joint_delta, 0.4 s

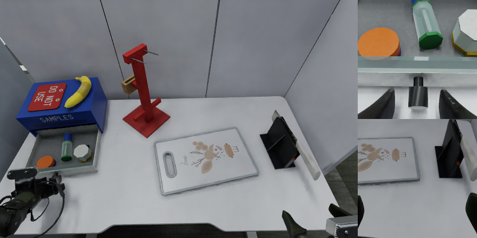R joints 4 0 -28 1 65 -6, 102 -293 225, 85 8 -53, 12 -99 5, 100. L joints 54 93 -14 59 -39 -20, 249 440 49, 73 11 -67, 14 -99 -1, 44. Camera -11 -10 699, 63 2 -78, 1 -100 -2

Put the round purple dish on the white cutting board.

L449265489613650346501
